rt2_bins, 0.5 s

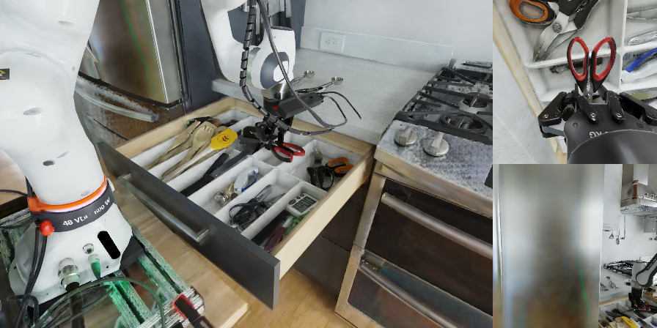R 558 4 -90, 1 2 -100, -100 10 -1, 51. Camera -57 -524 409, 55 60 -58, 72 -69 -2

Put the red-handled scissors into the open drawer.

0 128 128 128 128 128 128 222
